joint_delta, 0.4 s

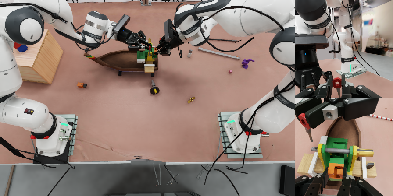R joints 44 12 -2 -129 82 148 -119, 411 -58 170, 1 71 -71, 100 -1 -1, 29. L joints -12 34 -19 -110 -83 97 142, 376 -5 259, -51 -86 1, -86 51 0, 20. Camera -225 8 1027, 37 -1 -93, -2 -100 0

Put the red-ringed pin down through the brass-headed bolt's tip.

R500500500500500500500471 L496503501506510505492480
